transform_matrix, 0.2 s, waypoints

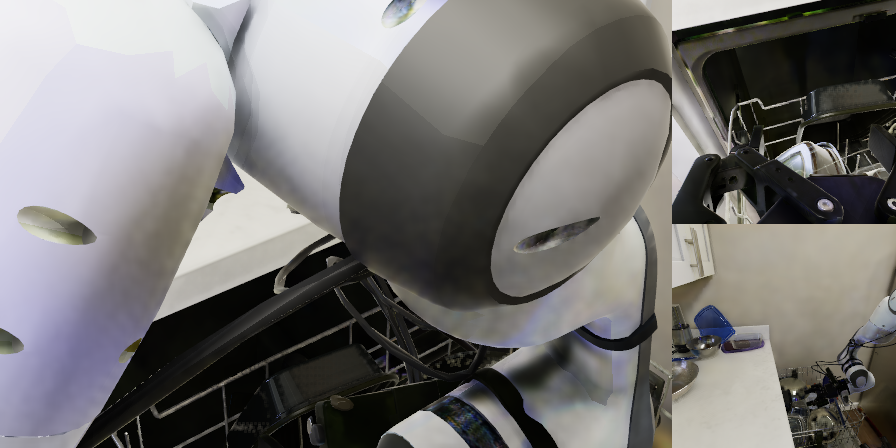R 474 237 -107, 20 92 -34, 95 -26 -14, 88. Camera 52 -270 568, 54 61 -57, 75 -66 0
matrix: 0.223 0.953 0.203 0.474 0.296 -0.264 0.918 0.237 0.929 -0.145 -0.341 -0.107; gripper: 0.088

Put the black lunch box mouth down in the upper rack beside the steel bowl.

matrix: 0.225 0.953 0.205 0.476 0.296 -0.267 0.917 0.235 0.928 -0.145 -0.342 -0.104
